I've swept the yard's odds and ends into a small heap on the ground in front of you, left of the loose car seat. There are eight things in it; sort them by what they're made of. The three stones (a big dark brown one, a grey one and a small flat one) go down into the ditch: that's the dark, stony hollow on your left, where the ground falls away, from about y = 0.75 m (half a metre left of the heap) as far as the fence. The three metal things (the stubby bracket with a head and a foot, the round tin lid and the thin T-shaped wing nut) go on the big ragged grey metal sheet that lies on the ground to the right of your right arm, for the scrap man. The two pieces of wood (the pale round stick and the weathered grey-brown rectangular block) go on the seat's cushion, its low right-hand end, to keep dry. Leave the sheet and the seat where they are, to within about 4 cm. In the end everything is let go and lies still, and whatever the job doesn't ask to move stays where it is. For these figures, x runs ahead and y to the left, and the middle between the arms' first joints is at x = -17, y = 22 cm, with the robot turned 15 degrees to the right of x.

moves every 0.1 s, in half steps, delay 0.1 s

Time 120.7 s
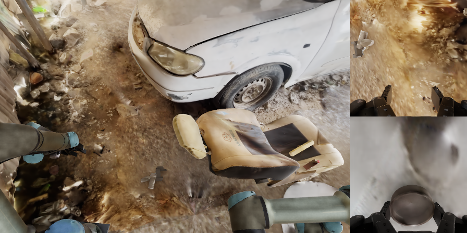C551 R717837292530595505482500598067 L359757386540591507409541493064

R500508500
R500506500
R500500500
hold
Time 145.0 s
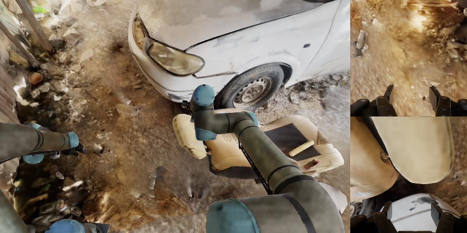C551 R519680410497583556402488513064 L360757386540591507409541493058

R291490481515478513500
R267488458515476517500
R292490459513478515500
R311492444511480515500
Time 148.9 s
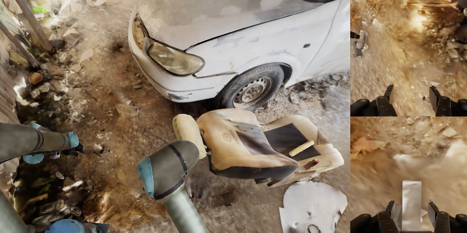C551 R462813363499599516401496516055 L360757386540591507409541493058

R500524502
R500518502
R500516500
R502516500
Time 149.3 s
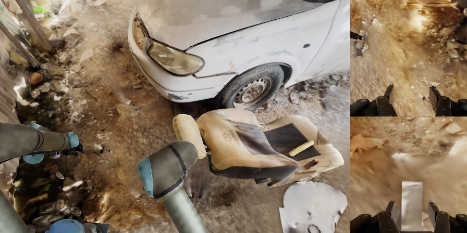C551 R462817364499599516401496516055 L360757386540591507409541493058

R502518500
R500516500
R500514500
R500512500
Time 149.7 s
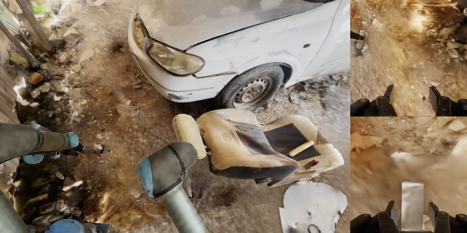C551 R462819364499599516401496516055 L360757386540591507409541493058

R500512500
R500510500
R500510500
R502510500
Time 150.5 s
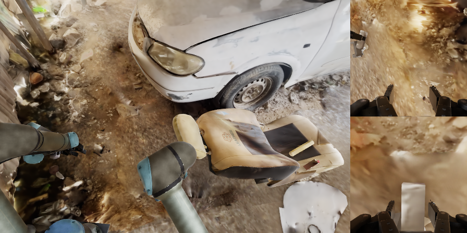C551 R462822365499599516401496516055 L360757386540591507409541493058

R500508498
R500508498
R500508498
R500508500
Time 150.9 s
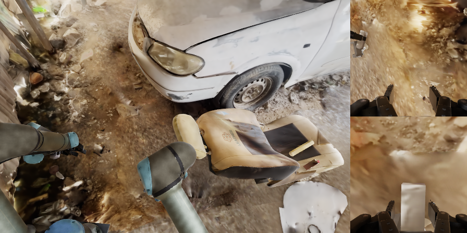C551 R462823365499599516401496516055 L360757386540591507409541493058

R500508500
R500508498
R502506498500500500460
R502504498500500500460
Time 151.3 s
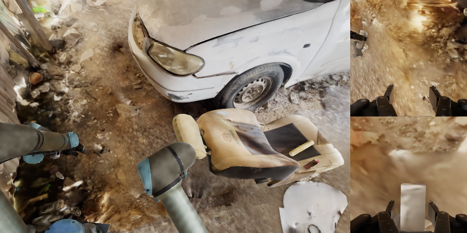C551 R462824365499599516401496516055 L360757386540591507409541493058

R502504498500500500460
R502504498500500500460
R502504498500500500463
R502504498498500500463
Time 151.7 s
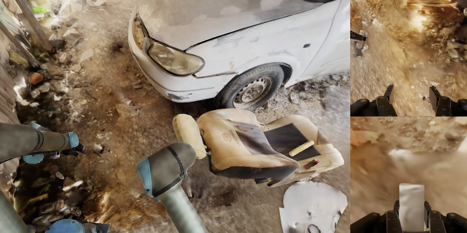C551 R462824365498599517401495516037 L360757386540591507409541493058

R502504496498500500463
R502504496
R502502496
R502502496
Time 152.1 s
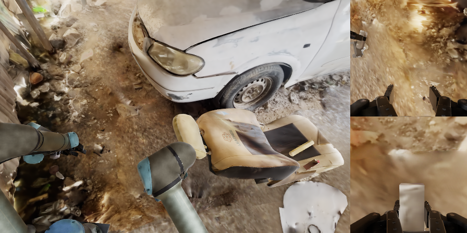C551 R462824365498599516401495516037 L360757386540591507409541493058

R502502496
R502502498
R502502498
R502502496
R502502496
R502502496
R502502498
R502502498
R502502496
R502482496
R502460496
R502426498
R502410496
R507396486500502500490
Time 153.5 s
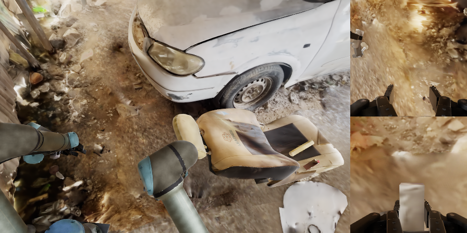C551 R462816365498599516401496516037 L360757386540591507409541493058

R513394475500506500490
R522390459500510500490
R529390448500514500490
R535392440500516500490
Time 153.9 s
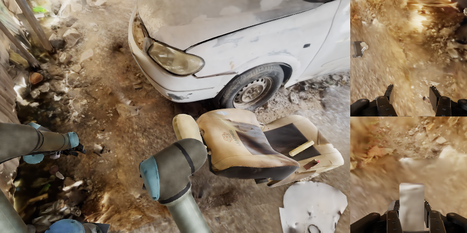C551 R465797359499599516402496521037 L360757386540591507409541493058

R535392438500516500490
R535394438500514500490
R533392438500514500490
R535392438500516500490
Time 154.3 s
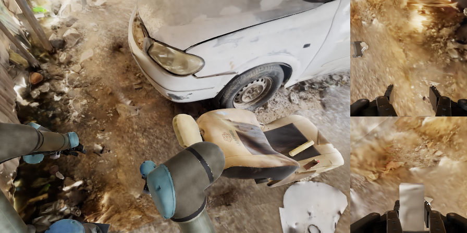C551 R472777348501599516405496530037 L360757386540591507409541493058

R537392440500516500490
R543392444500516500490
R547392447500516500490
R556394453500516500490
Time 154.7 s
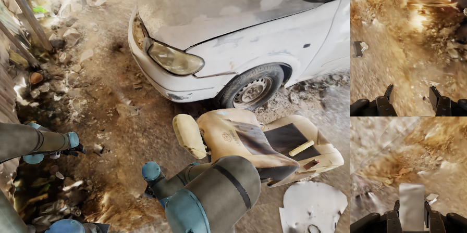C551 R479757337502599515408496540037 L360757386540591507409541493058

R560394459500516500490
R568396466498518500490
R571398470494520500490
R579402476488526499490
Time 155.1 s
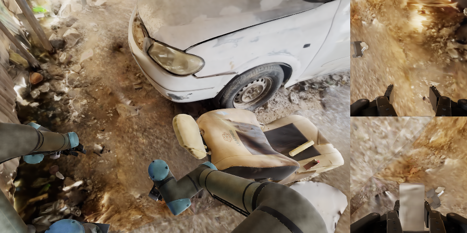C551 R490738330504599514413497549037 L360757386540591507409541493058

R581404480484530499490
R588406489484534497490
R590408495484534499490
R594412501482534497490
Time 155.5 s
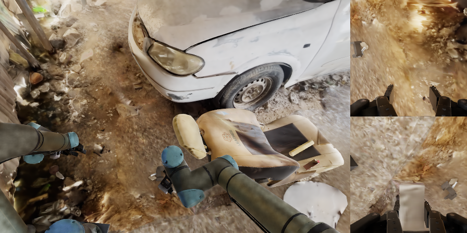C551 R506721327507600503424503565037 L360757386540591507409541493058

R596416507482534499490
R599420511482534497490
R601422513484534499490
R601422515482534499490
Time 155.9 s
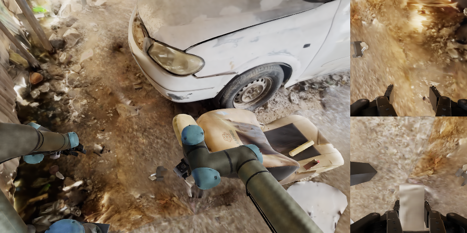C551 R524706328508599490440513579037 L360757386540591507409541493058

R601424517482534499490
R601424517482534497490
R601424515482534497490
R565452509488520499490
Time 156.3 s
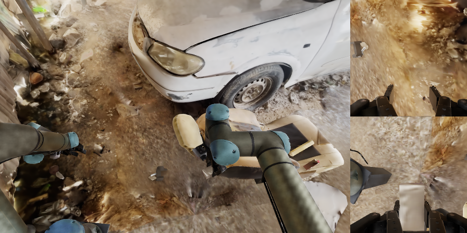C551 R542692331505597477459523588037 L360757386540591507409541493058

R526480505496508500490
hold
hold
hold
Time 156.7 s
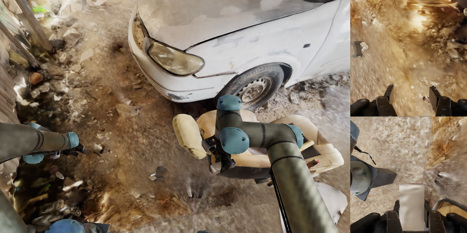C551 R548687332504596474465526590037 L360757386540591507409541493058

hold
R502498506
R509496526
R523492557
R539492590504500500490
R554492619506498502490
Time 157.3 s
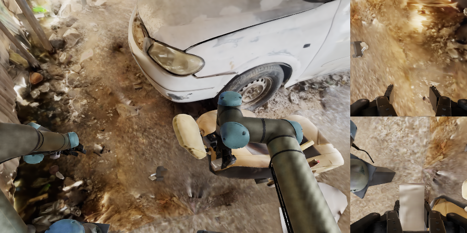C551 R550687338504596474464526590037 L360757386540591507409541493058

R572498642508498502490
R591504665508498502490
R612516680508498500490
R632528693508498500490
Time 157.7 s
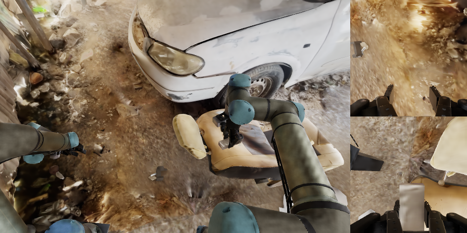C551 R564687364504598479463521591037 L360757386540591507409541493058

R655546698510498499490
R679564697510498499490
R698586690510496497490
R716606677510496495490
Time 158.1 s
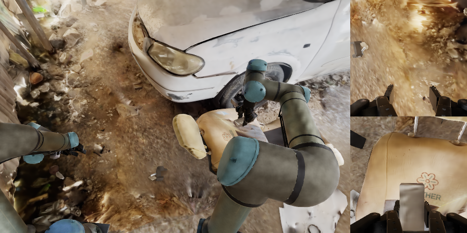C551 R593695400504599485462516591037 L360757386540591507409541493058

R727626660510496495490
R738642638508498496490
R742656613508498494490
R741668585508498494490
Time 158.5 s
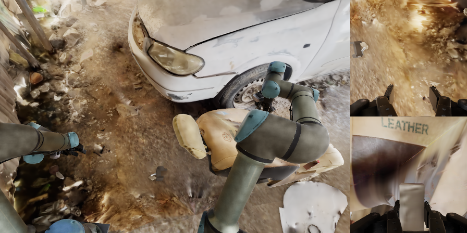C551 R634718429507599491460511591037 L360757386540591507409541493058

R733676560508496494490
R722680534506498494490
R705678511504498492490
R686670492504498492490
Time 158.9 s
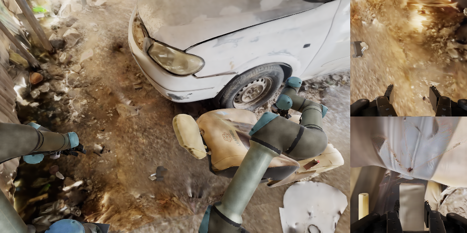C551 R676750439512599495459509591037 L360757386540591507409541493058

R663660479504498494490
R639646471504498494490
R612626466
R588602467500498496490
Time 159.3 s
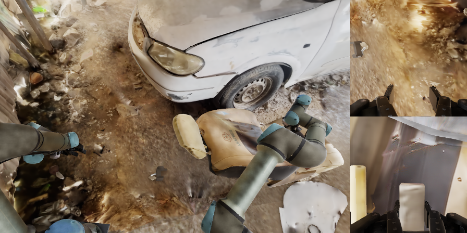C551 R705778436516599498459509591037 L360757386540591507409541493058

R565574473
R539548482500500498490
R517522489
R506506496
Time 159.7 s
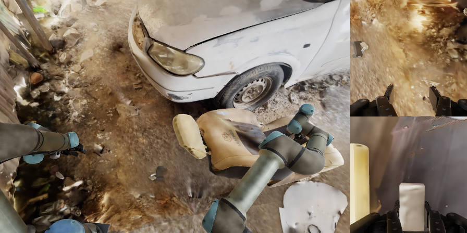C551 R715791432517598498458509591037 L360757386540591507409541493058

hold
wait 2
R502502500
R500504500
R500506500
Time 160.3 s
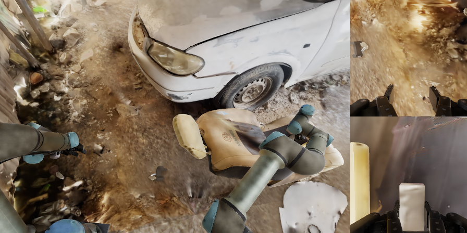C551 R716791432518598498459509591037 L360757386540591507409541493058

R498510498
R500510500
R500508500
R500508500
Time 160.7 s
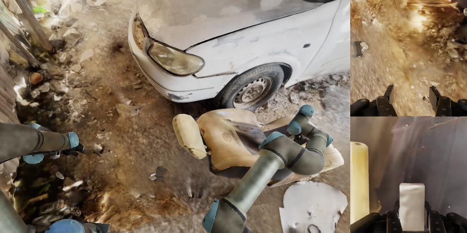C551 R716792432518598498459509591037 L360757386540591507409541493058

R498508498
R500510498
R500510500
R500510500
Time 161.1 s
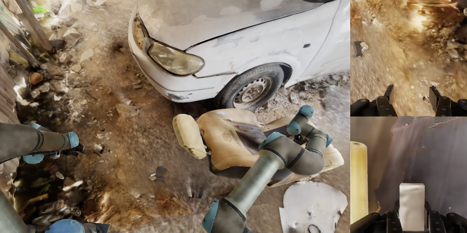C551 R716793432518598498459509591037 L360757386540591507409541493058

R500508500
R498508498
R498510498
R498510500
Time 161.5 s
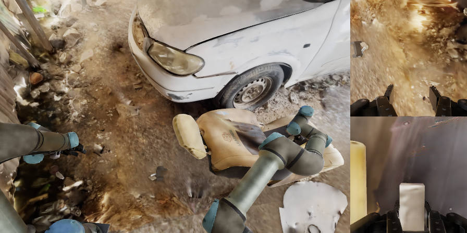C551 R716794432518598498459509591037 L360757386540591507409541493058

R500508500
R500510500
R498508498
R498510500
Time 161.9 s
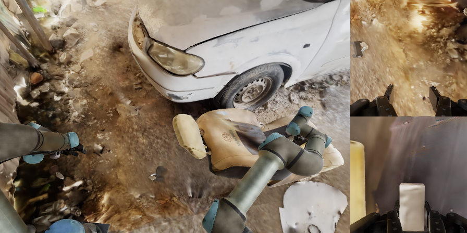C551 R716795432518598498459509591037 L360757386540591507409541493058

R498508500
R500504502
R498508498
R498508498
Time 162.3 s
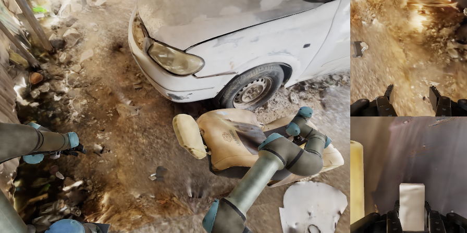C551 R716796432518598498459509591037 L360757386540591507409541493058

R498508500
R498510500
R500500500
R500500500
R498498500
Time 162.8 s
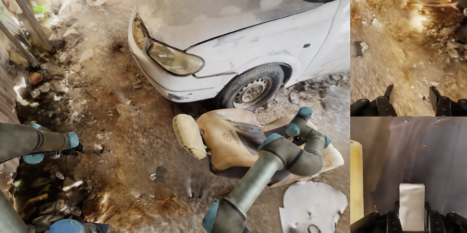C551 R716796432518598498459509591037 L360757386540591507409541493058

hold
R498500500500500500516
R498500500500500500516
R498500500500500500516
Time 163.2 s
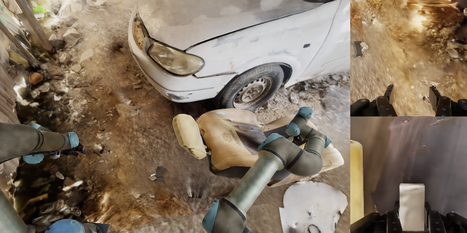C551 R716796432518598498459509591038 L360757386540591507409541493058

R500500500500500500513
hold
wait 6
R498476500
R496454500
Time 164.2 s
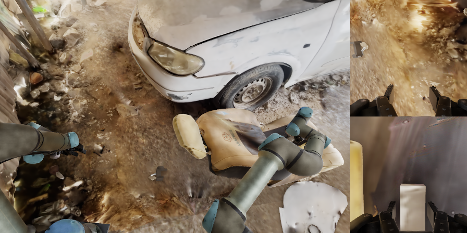C551 R716796432518598498459509591053 L360757386540591507409541493058

R483424491500498500500
R473410481500496502500
R454400462500488504500
R445398453500484504500
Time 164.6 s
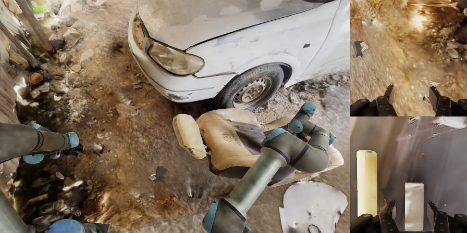C551 R712783429517599498457509590053 L360757386540591507409541493058

R437400441498482504500
R437400439498484504500
R437400439498484506500
R437402439500482506500
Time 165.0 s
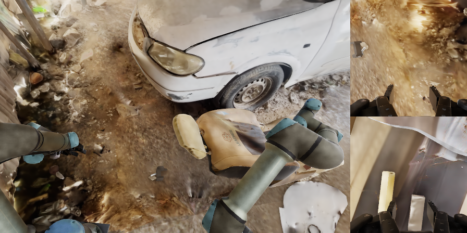C551 R701764419514599499447508585053 L360757386540591507409541493058

R439400441500482506500
R437402439498482506500
R437402439498484506500
R435402439498482506500
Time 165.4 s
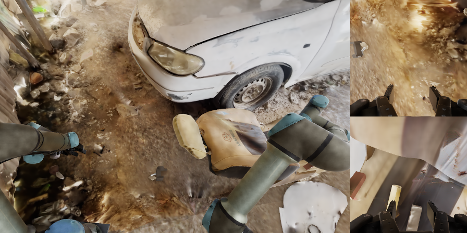C551 R689746409511599500438507578053 L360757386540591507409541493058

R437402439500482506500
R437402439498482506500
R437402437498484504500
R435402439498484504500
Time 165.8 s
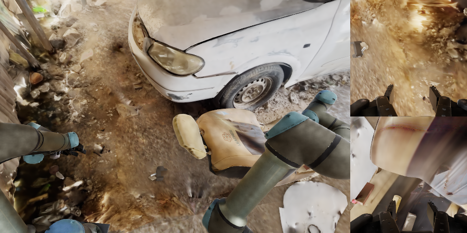C551 R678728398507600500429505571053 L360757386540591507409541493058

R435402439500482506500
R437402439500482506500
R437402439498482506500
R437402439498484506500
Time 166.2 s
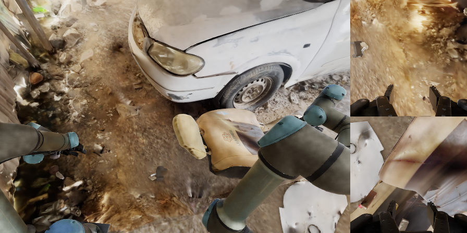C551 R666710387504600501422503562053 L360757386540591507409541493058

R435404439498484506500
R435404439500484506500
R458440460500488504500
R483474483
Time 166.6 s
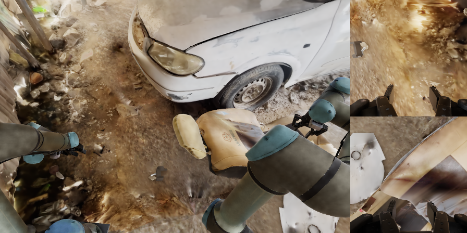C551 R654692376500600500416500554053 L360757386540591507409541493058

hold
R502504500
R502504500
hold
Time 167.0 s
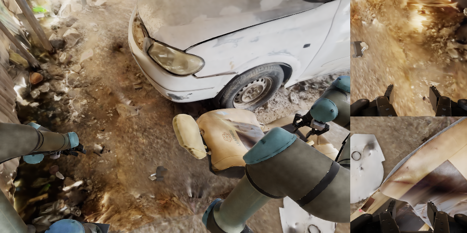C551 R653690375500600501415500553053 L360757386540591507409541493058

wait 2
R494500504500500498500
R479500521502496494500
R454502544503490490500
R426500570507484486500
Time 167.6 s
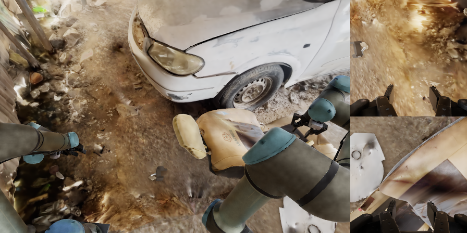C551 R651691378502600501414501552053 L360757386540591507409541493058

R398500587511480483500
R369496603515478479500
R340494609519474477500
R310488610523472477500
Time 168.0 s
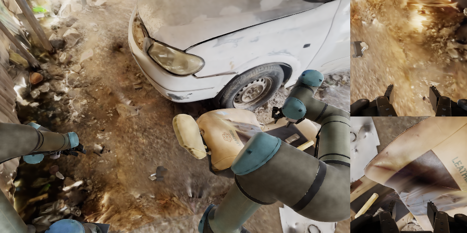C551 R632691394512599509409508541053 L360757386540591507409541493058

R281484602529468478500
R254478591533466480500
R231472570537464482500
R214466543539464486500
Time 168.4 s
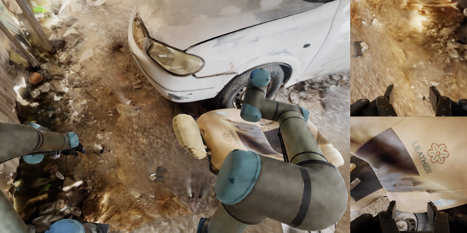C551 R592688412522593531404515523053 L360757386540591507409541493058

R202460512544464492500
R201456482544464498500
R205452449544464504500
R217448419543464510500
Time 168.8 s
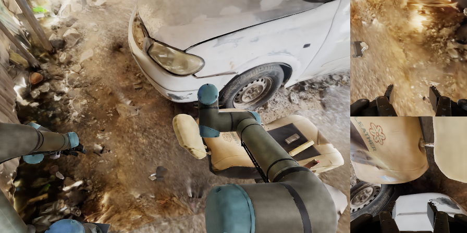C551 R538681414515579559401515505053 L360757386540591507409541493058

R236448392541466514500
R261448372537466518500
R288450361533468520500
R320452357527470521500
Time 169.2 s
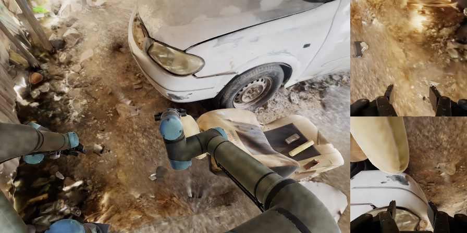C551 R490671395494562578401508486053 L360757386540591507409541493058

R352458360523474521500
R385464372519478519500
R412470390515482517500
R440476417511488513500
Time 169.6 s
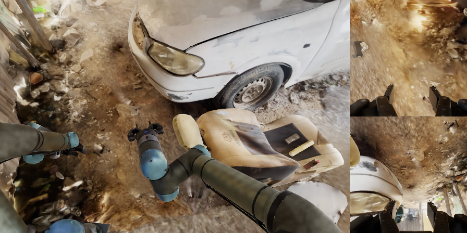C551 R464664371473548584404499470053 L360757386540591507409541493058

R465486448506492508500
R487494477
R498498492
hold
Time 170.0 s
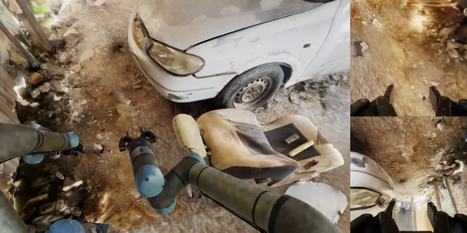C551 R458662362467544584406496466053 L360757386540591507409541493058

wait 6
R496508504498500500500
R491534519494502500500
R482572537490504499500
R477612555486508497500
R475650565484510495500
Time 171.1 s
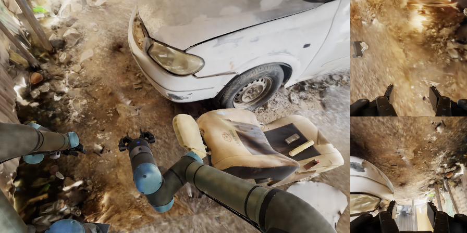C551 R456670365469547582406495467053 L360757386540591507409541493058

R478686571480512495500
R486718571476512493500
R495744566474514493500
R509764556474514491500
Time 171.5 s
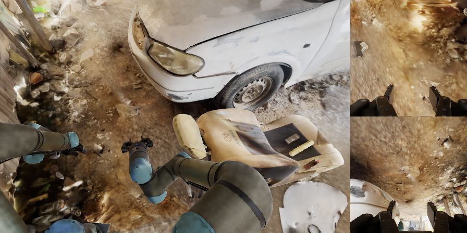C551 R452704378477559577403495475053 L360757386540591507409541493058

R522776539474516493500
R535780520474516493500
R548774501474518493500
R557762487476516491500
